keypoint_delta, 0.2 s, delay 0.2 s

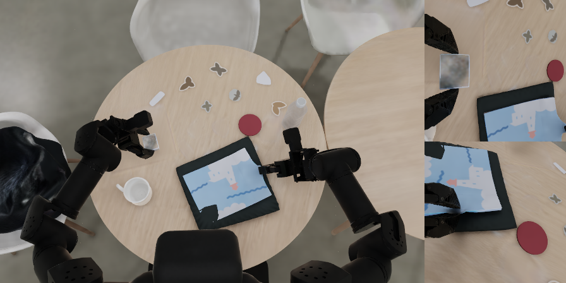R 169 1350 347, -52 84 17, 83 45 32, 9. L -236 1304 432, 40 91 13, 30 0 -95, 63. Camera 1427, -1 95 32, 100 1 0

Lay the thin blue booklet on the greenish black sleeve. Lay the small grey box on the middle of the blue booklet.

R499519498510506503495497497 L500500500488500539512500461
